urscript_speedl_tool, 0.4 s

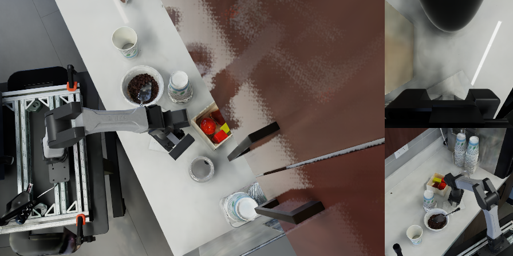R -97 1230 224, 16 98 -12, -70 2 -72, 31. Camera 1246, 1 98 19, 100 -1 0

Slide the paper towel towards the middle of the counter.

speedl(in_tool([-0.002, 0.090, -0.005, -0.10, 0.00, 0.44]), a=5)
rq_move(151)
